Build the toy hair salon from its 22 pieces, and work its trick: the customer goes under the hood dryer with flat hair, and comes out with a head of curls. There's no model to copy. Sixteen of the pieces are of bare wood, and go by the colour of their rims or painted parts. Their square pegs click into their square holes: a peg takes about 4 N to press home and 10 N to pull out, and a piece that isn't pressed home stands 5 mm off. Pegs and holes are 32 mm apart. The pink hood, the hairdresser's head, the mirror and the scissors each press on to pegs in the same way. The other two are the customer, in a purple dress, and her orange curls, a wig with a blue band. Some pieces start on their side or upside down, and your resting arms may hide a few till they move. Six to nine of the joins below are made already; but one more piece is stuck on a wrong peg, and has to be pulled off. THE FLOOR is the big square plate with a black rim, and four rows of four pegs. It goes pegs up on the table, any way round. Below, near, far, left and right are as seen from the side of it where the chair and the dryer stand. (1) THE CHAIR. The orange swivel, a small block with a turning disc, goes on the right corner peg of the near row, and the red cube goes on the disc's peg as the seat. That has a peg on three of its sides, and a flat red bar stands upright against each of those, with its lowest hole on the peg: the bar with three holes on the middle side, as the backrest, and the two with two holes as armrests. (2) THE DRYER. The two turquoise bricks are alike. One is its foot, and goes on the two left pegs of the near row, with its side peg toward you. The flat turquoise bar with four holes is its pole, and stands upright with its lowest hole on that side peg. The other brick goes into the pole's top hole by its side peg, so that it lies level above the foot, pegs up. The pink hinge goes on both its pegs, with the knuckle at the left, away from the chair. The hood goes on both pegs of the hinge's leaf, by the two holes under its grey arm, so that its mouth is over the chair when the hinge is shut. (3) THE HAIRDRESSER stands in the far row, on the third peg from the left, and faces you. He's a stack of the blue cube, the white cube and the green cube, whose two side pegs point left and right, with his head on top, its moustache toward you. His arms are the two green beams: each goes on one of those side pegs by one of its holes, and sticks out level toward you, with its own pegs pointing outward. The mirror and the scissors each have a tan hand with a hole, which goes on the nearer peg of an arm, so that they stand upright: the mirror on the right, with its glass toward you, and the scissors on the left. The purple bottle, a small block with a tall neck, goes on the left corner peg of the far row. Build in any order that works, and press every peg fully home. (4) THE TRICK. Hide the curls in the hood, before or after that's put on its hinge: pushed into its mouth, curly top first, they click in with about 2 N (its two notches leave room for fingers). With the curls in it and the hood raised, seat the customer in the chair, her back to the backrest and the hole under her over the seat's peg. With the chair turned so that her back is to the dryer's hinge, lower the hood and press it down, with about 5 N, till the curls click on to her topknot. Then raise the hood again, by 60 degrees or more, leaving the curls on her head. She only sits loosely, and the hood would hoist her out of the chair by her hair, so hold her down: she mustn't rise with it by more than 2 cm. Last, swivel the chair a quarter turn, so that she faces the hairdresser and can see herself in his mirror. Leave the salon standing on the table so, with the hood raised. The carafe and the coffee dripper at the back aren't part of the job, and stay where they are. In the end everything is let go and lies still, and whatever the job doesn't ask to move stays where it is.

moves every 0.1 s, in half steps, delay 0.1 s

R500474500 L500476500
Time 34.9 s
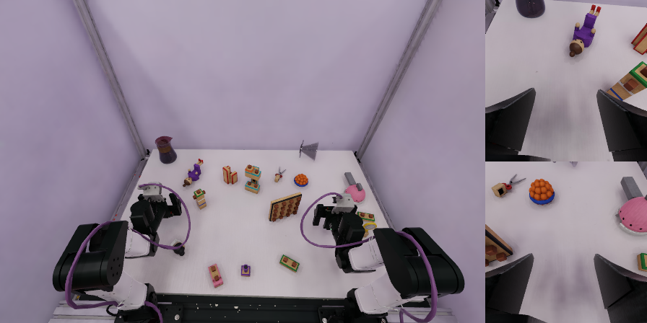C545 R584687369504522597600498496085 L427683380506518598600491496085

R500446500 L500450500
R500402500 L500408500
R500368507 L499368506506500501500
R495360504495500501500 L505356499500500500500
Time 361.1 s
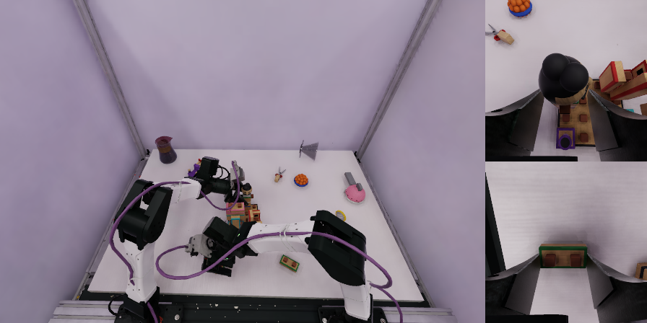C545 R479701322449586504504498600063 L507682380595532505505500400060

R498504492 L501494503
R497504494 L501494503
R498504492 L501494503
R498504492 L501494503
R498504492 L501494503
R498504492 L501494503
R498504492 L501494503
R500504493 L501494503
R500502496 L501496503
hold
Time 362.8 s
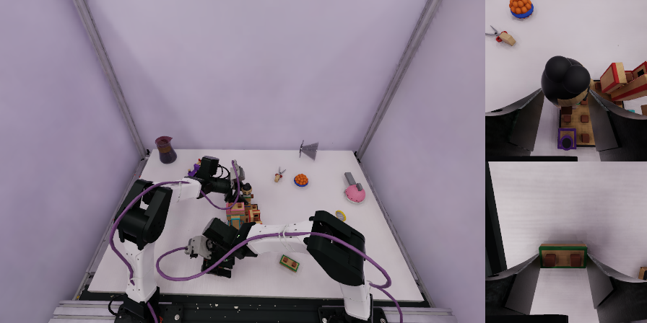C545 R478702321448585502502499600063 L507681380595532505506501400055

L500500500500500500460
L499500502500500500470
L499500502500500500470
L499500502502500501470
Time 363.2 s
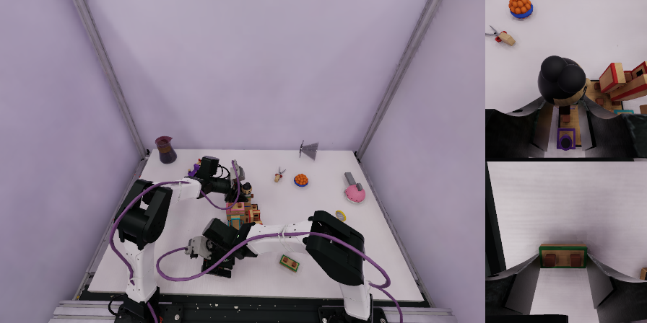C545 R478702321448585502502499600063 L507681380595532505505500400031

R502500501500500500524
R502498501500500500524
R502498501500500500522
hold
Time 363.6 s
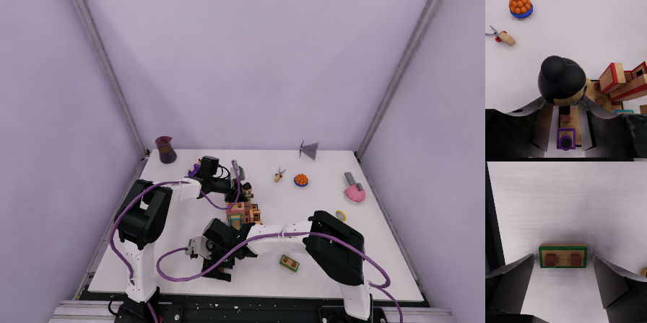C545 R478702321448585502502499600084 L507681380595532505505500400031

R506480501
R511464502
R529448498494512499500
R545432494488526497500
R565416491479546497500
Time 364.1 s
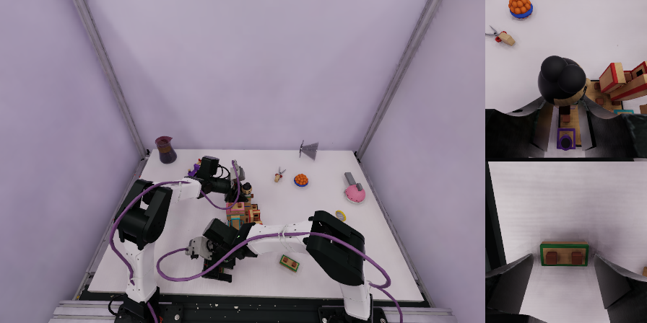C545 R480702320449586501502500600085 L507681380595532505505500400031

R579414490471564495500
R592424488464576491493
R600438491459584488493
R607450490458588485493
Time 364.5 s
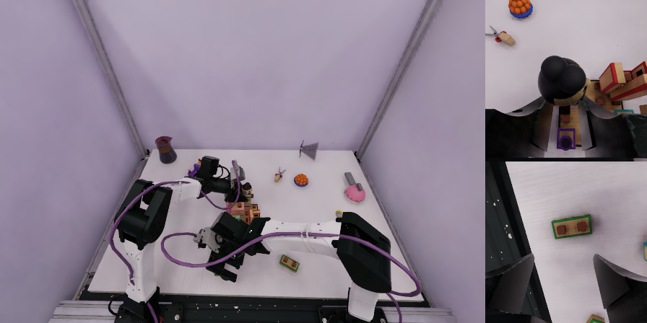C545 R487690317449586502525512596081 L507681380595532505505500400031

R610454489458590485500
R610462489460592486500
R612468490461592487500
R611482495462592485494
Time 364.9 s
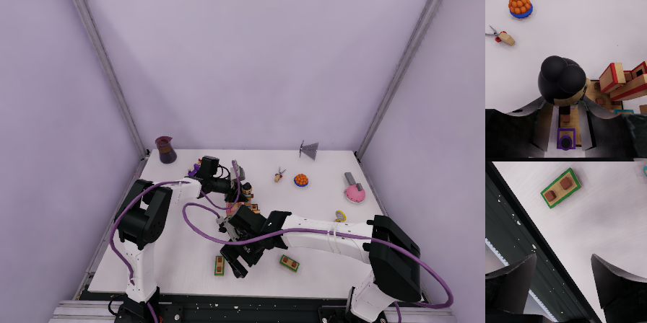C545 R501685315454589504559527576077 L507681380595532505505500400031

R611492499462592483494
R606504508461590480495
R604512511459588474500
R598518515458584473500
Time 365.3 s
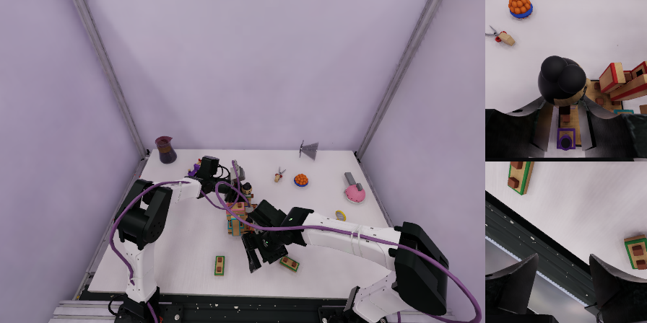C545 R515685316462592505585533541071 L507681380595532505505500400031

R594520513457580471500
R586522510456574472500
R582528506454568471500
R575530502454562471500
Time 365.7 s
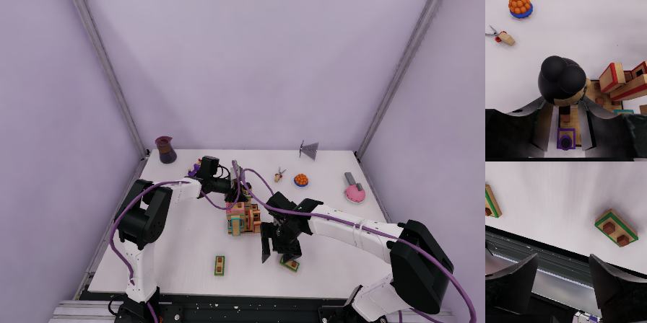C545 R527688321472596501596528501071 L507681380595532505505500400031

R569526500456556472500
R561516498460550477500
R556510500464546479500
R547502502469542482500
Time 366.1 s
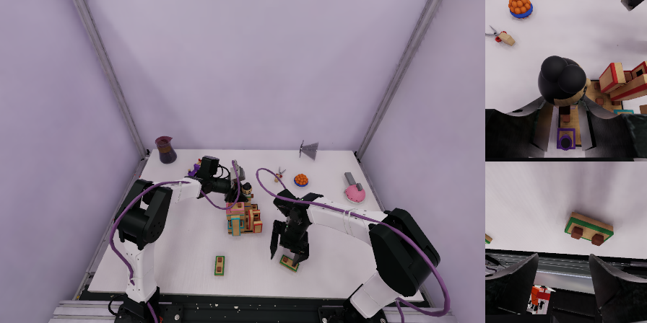C545 R536694323481598489595515473071 L507681380595532505505500400031

R542498503472538484500
R534496501476532486500
R531494502477528487500
R523490497484522488500
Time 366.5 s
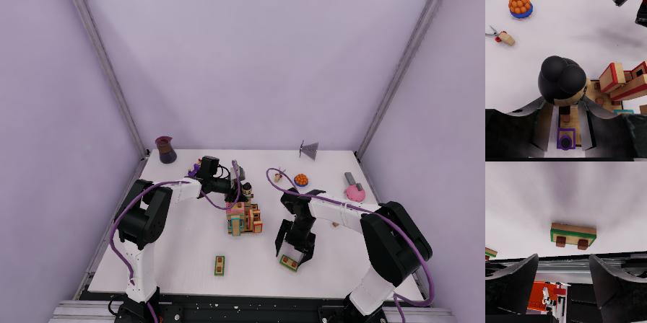C545 R540696324484597482590507457071 L507681380595532505505500400031

R516486496487516490500
R514484492491512492500
R514482492491508492500
R513484494491508492500
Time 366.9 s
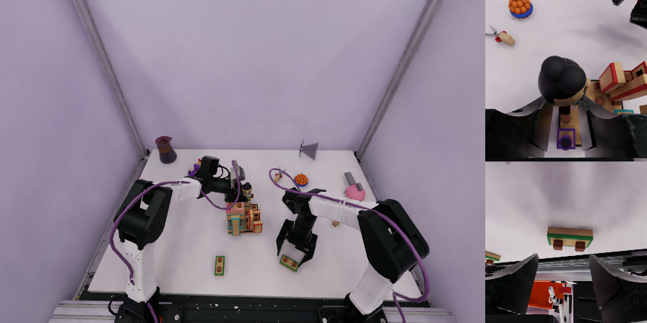C545 R541697325484597480588505453071 L507681380595532505505501400031

R513484494492508493500
R513484494492508493500
R513484494492508493500
R513484494492508493500
R513484494492508493500
R513484494492508493500
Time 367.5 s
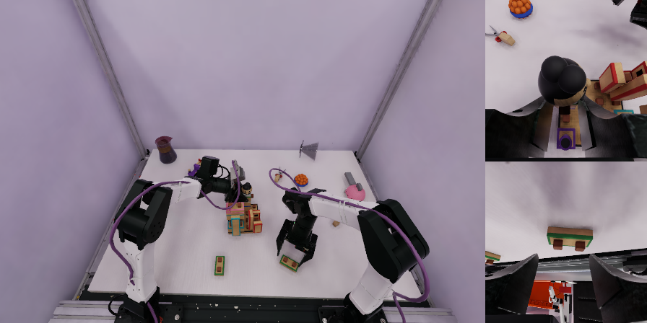C545 R541697325484597479588504453071 L507681380595532505505501400031

R513486494492506493500
R510488494494504494500
R508494493496502495500
R507496495
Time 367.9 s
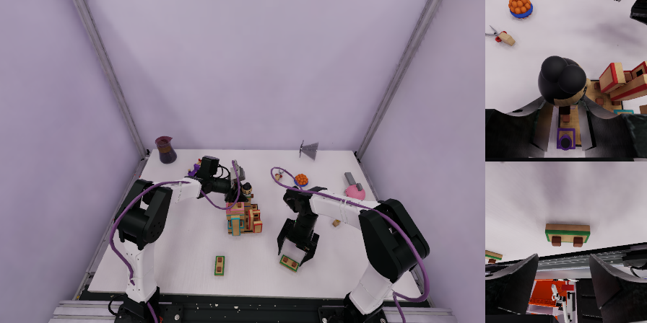C545 R542695324485596478587502450071 L507681380595532505505501400031

R507498495
R506498497
R506498497
R505498499
R506498497
R505498499
R505498499
R505498499
R505498499
R505498499
R505510496499502497495
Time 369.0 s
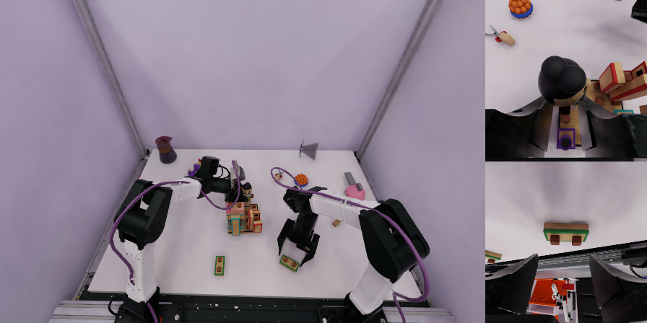C545 R542695324485596477587501450071 L507681380595532505505501400031

R505520496499504497495
R504522493
R504528493
R504532493
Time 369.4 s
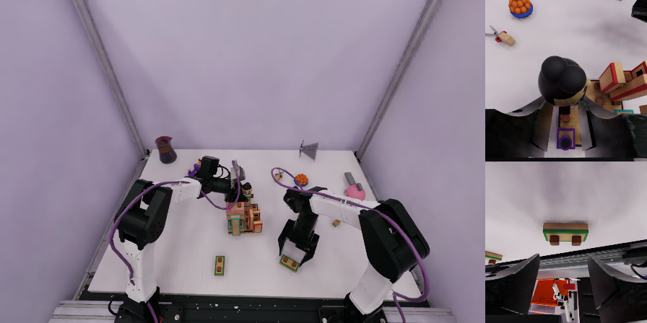C545 R542695324486596477586500449067 L507681380595532505505501400031

R502536497
R502532497
R500532496
R500532496
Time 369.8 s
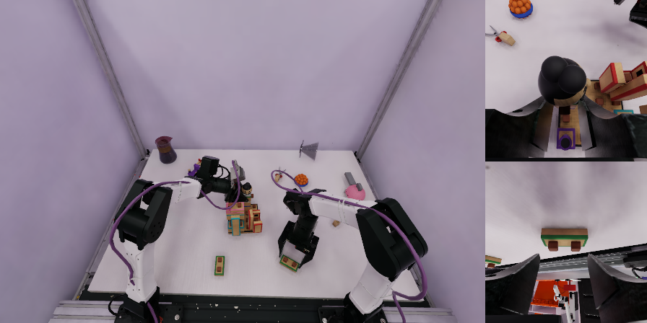C545 R543698324486596476585500448067 L507681380595532505505501400031

R500530496
R500526496
R501522494
R501518494
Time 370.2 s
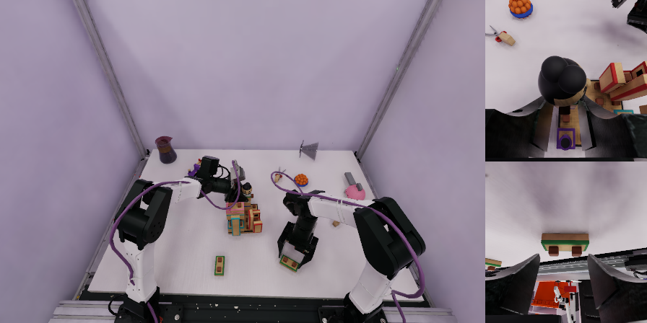C545 R542699324486596477585500448067 L507681380595532505505501400031

R502518492
R504516493
R504516493
R504516493
R502516492
R502516492
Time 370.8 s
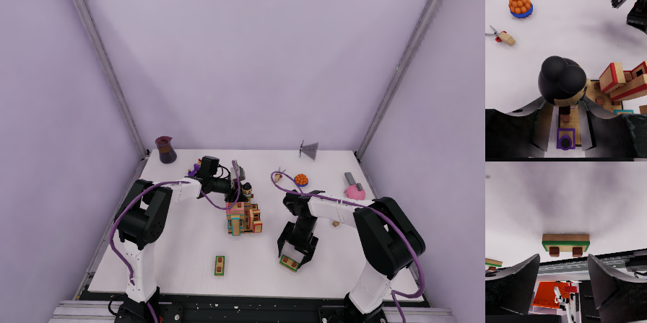C545 R542700324485596477585500448067 L507681380595532505505501400031

R504516493
R502512497
R502512497
R503512495
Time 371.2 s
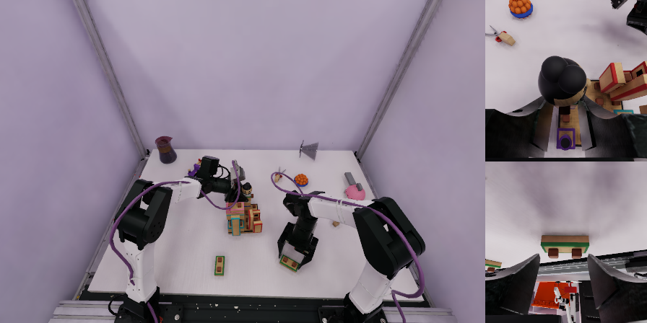C545 R542700324485596477585500448067 L507681380595532505505501400031

R502512497
R503512495
R503512495
R503512495
R503512495
R503512495
R502510497
R500506500
hold
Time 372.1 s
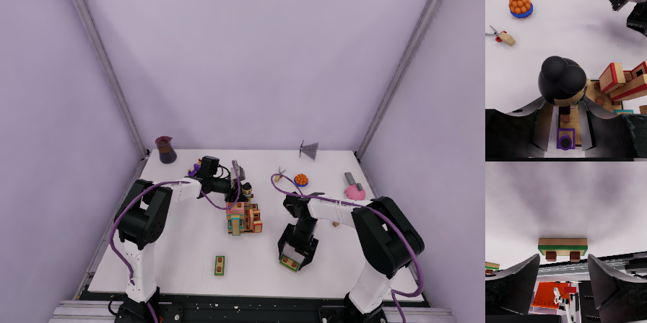C545 R543701323486596476585500448067 L507681380595532505505501400031

hold
hold
hold
R500500500500500500460
R500500500500500500460
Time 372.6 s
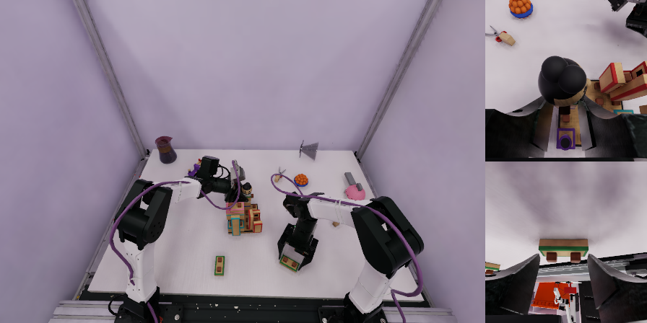C545 R543702323486596476585500448061 L507681380595532505505501400031

R500500500502500501460
R499500502502500501460
R499500502502500501460
R499500502502500501460
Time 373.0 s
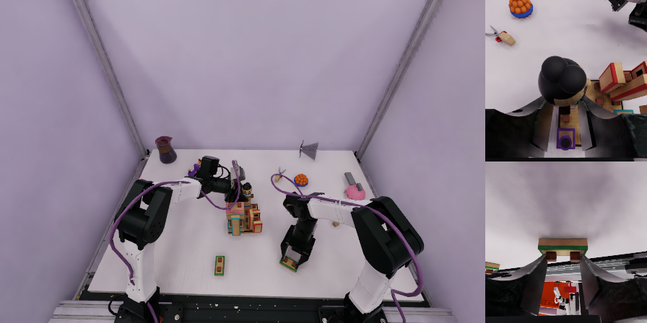C545 R543701323486596476585500447044 L507681380595532505505501400031

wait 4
R500486500
R500470500
R501454505504492509490
R501438510507484516490
R503440523516470532490
R501446531524458546490
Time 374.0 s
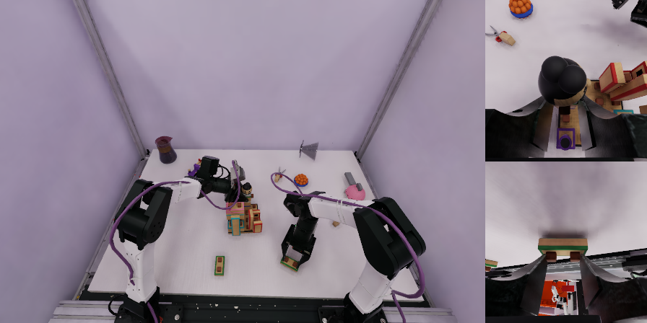C545 R543699323485596476587502450044 L507681380595532505505501400031

R501458531531450555490
R497464533538442559490
R490466538547438559490
R486468540553438560490
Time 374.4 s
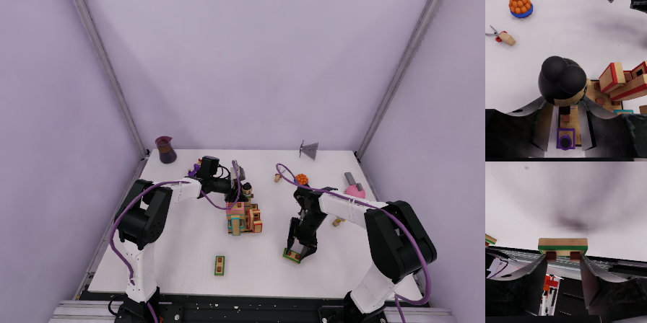C545 R545695328469594482592524468044 L507681380595532505505501400031

R480470546558438559490
R476468553562438556490
R470468561566438554490
R465466570569438553490
